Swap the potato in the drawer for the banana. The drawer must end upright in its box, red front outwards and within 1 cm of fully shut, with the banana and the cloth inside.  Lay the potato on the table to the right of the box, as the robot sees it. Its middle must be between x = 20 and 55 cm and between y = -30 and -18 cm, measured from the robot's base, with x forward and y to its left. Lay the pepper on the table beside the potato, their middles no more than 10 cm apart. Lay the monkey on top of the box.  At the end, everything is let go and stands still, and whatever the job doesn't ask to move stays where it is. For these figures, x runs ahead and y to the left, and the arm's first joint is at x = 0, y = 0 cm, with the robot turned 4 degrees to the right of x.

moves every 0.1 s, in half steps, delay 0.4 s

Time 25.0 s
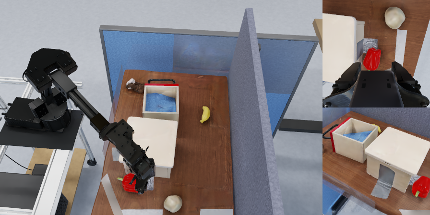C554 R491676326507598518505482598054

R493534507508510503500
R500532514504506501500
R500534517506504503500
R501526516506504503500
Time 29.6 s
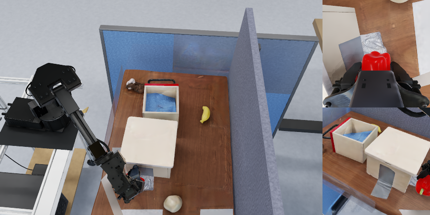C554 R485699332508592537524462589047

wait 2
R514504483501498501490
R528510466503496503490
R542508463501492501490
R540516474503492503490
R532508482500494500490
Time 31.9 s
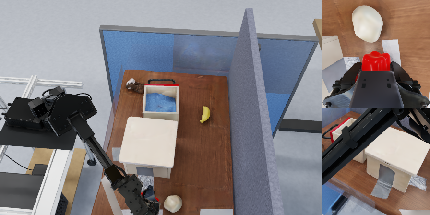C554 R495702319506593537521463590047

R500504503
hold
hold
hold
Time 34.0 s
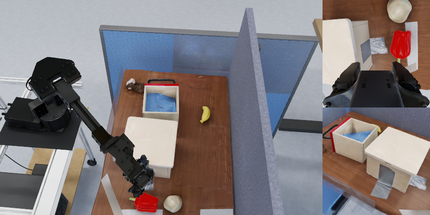C554 R491678333504596528518472594055

R490492558494502500500
R489490571494500500500
R494490545
R494492542494500500500
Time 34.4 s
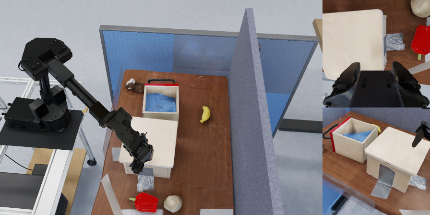C554 R489677344504597525519475595055

R492494557493502501500
R490490569493500499500
R496492547
R493492544
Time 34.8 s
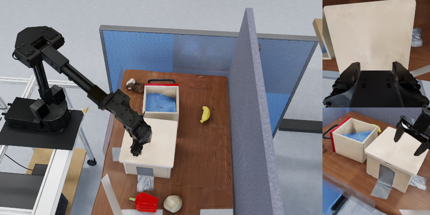C554 R488676355503597522518477596055

R492494557494502500500
R490492569492500500500
R496492547
R494492545
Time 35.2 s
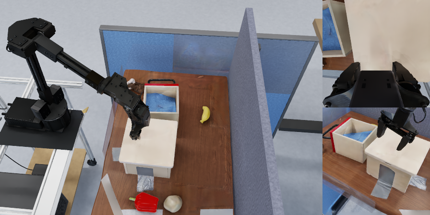C554 R487676365503598520518479596055

R493492558496502499500
R490492569494498500500
R494494545
R494494542496498499500
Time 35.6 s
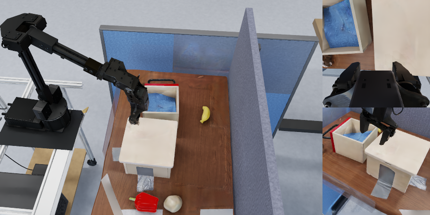C554 R486675376502598517518483597055

R493492558494502497500
R490492572496498499500
R494494545
R496498544496498499500
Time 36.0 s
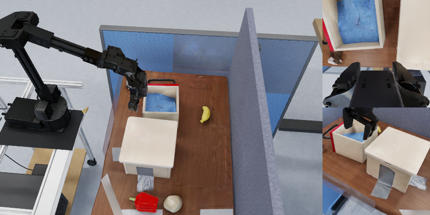C554 R485674387501599514518486597055

R496498558493502499500
R496498572
R499498547
R499506544496498499500
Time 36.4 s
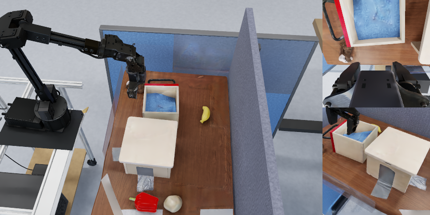C554 R484674398501599511517489598055

R500514557494500497500
R495520571494496497500
R497510545
R497526534496498501500
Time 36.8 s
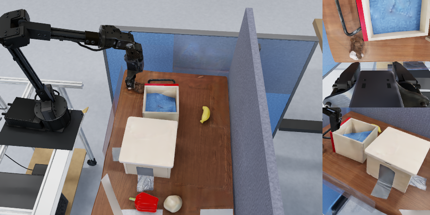C554 R482675411501600508517492598055

R496542533494502500500
R493546533494500503500
R494526523
R499526510496502501500
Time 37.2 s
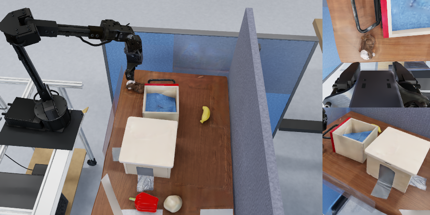C554 R481680421501600504515496599055

R501528504
R497530503
R499524501497500500500
R499518501
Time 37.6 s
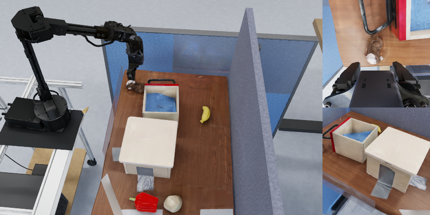C554 R481686425501600503514497599055

R499514501
R499514501
R500514500497502500500
R500514500
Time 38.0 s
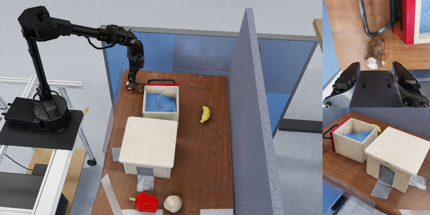C554 R480691426500600501513498599055

R500510500
R500504500
hold
hold
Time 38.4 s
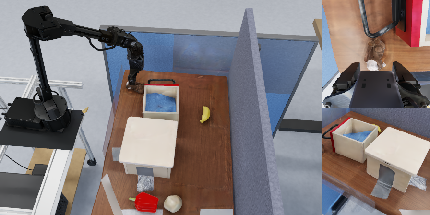C554 R480694426500600501513499599055

hold
R501520499
R500542500
R497554497
R497552497
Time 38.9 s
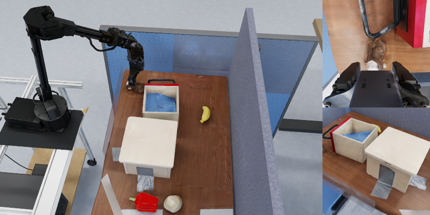C554 R480694426500600500514500599055

R499536499
R497524497
R499510499499500501460
R499502499499500501460
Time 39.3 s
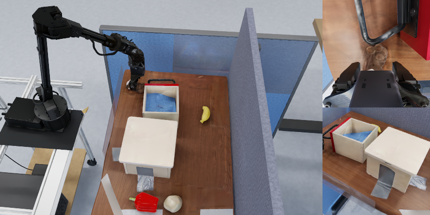C554 R481703426501600501514499599055

R499500499500502500460
R500500500500502500469
R500500500500502500469
R500498500500500500469
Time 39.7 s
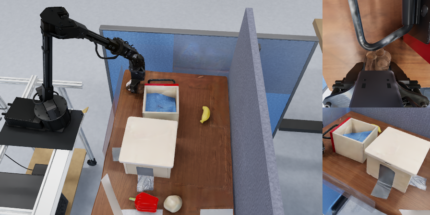C554 R480706426500600500514500599031

R504460501500500497490
R510420504
R510440507
R511474508504500493490
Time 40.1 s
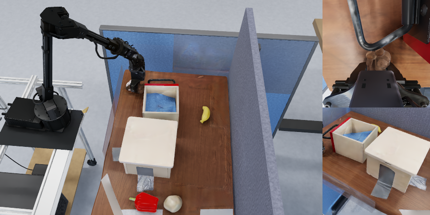C554 R480706426500600500514500599031

R503494503
R501496501
hold
R501496501
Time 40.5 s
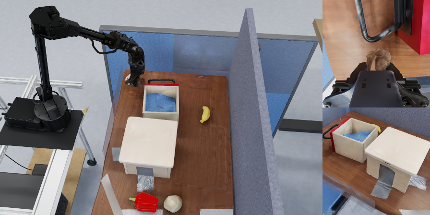C554 R481698426501600500514500599031

hold
R504458490500496500490
R506418480500490500490
R514396466503482497490
R517398449503480497490
R520428438503482497490
R518454436503482497490
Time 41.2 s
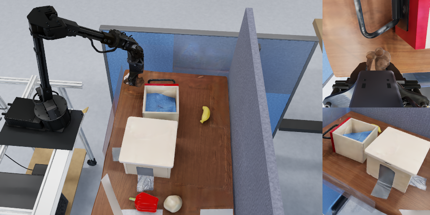C554 R479691425498600498509502600031

R514466438503486500490
R515476436504486499490
R518486431503484500490
R517492426501486501490
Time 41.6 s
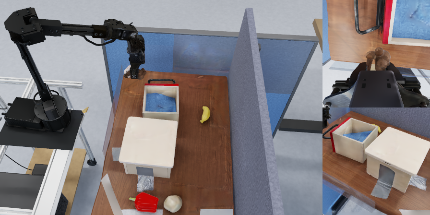C554 R483677414500600498492502600030

R510494456501494499490
R511500458501494499490
R518506442501484499490
R520510429501486501490
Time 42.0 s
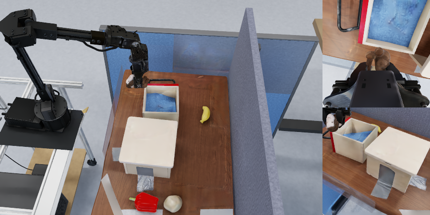C554 R486674400500600499478501598030

R515506450501494499490
R514506455501492499490
R517504441501484499490
R520504426501486499490
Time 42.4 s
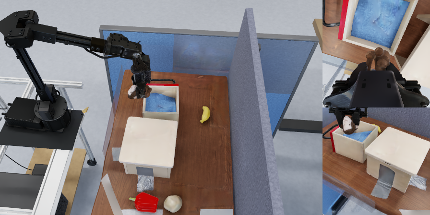C554 R488673390500600499469501595030

R514504452501494499490
R513504453501494499490
R515504439501484499490
R517506429501486499490
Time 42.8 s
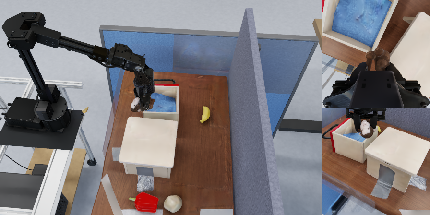C554 R490675378500600499459501591030

R513504450501494499490
R510504462503494500490
R507504462503488500490
R506506460503492500490
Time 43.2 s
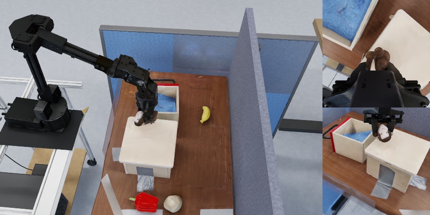C554 R493676368500600499450501587030

R504504467503494500490
R506502477
R503508486
R499512493
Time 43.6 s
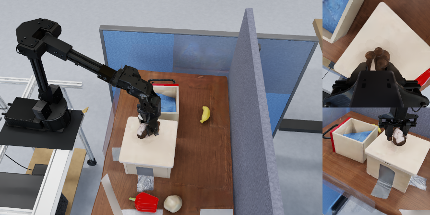C554 R494677360500600500445501584030

R500514497
R499514499503498500490
R500514497
R499512499
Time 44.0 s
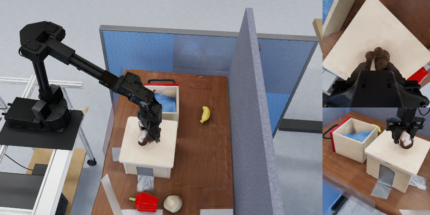C554 R495678358500600500444500583030

R499510499
R499506499501500499527
R499504499501500499527
R499504499503500500521
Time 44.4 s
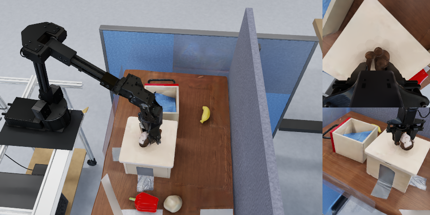C554 R495680357500600500444500583030

hold
hold
hold
hold
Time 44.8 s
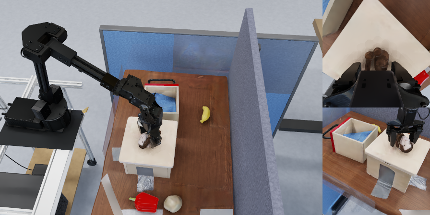C554 R495680357501600500443500582055

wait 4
R501456501499494499500
R503412500499490496500
R526406520501480496493
R548412542503472494493
R555462549501472496500
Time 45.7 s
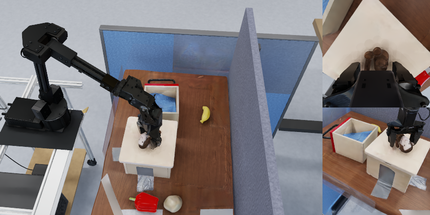C554 R494680357498600502442498582055

R558502552500476494500
R555526549501478499500
R537512531500486497500
R537514534500486497500
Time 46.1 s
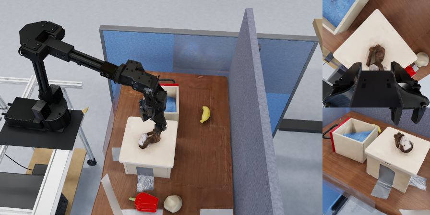C554 R502664363502600503430500571049

R547520541501484496500
R554528548503480497500
R535516535501486499500
R535516532500488497500
